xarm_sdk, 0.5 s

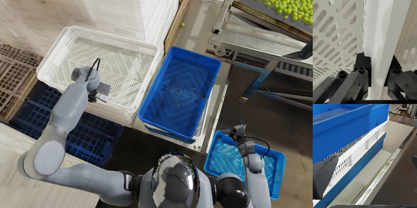R 409 -331 293, 92 26 -29, 27 -96 0, 98. L 429 419 551, 8 25 -97, -96 28 -1, 13. Camera 4 0 1534, 38 9 -92, 3 -100 -8
right.set_servo_cartesian([408.9, -331.2, 292.8, -179.3, -72.9, 15.3])
right.set_gripper_position(850)
left.set_servo_cartesian([429.0, 419.3, 550.8, -179.4, 15.0, -105.8])
left.set_gripper_position(109)

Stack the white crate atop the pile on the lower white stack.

left.set_servo_cartesian([511.5, 518.1, 545.1, -179.4, 16.0, -106.8])
left.set_gripper_position(0)
